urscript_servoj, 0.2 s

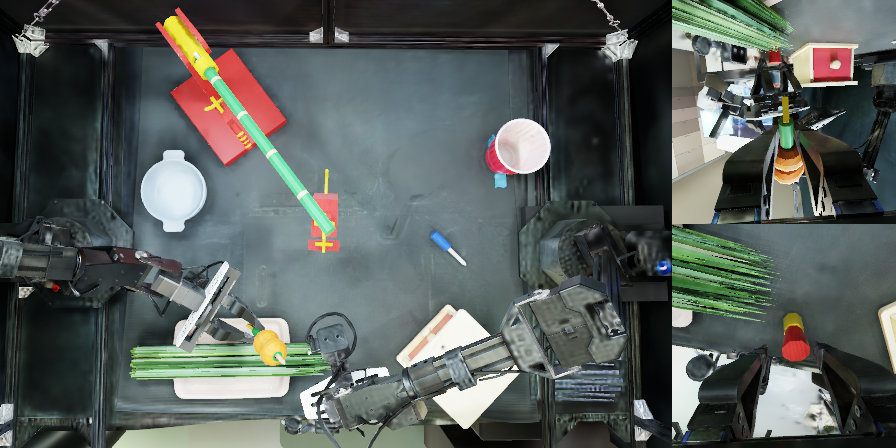R joints 26 32 -11 5 66 99, -244 -35 57, -9 -1 -100, 27 -96 -2, 43. L joints -9 -10 65 -147 39 -19, -135 117 149, -48 -81 -34, 86 -51 0, 11. Camera -6 4 1005, 6 -2 -100, 0 -100 2
servoj([0.4543, 0.5583, -0.1873, 0.0949, 1.1563, 1.7337]) # right
rq_move(79) # right
servoj([-0.1599, -0.1677, 1.1368, -2.5618, 0.6782, -0.3283]) # left
rq_move(210) # left

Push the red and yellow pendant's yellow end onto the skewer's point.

servoj([0.4544, 0.5750, -0.1775, 0.0970, 1.1536, 1.7329]) # right
rq_move(82) # right
rq_move(255) # left
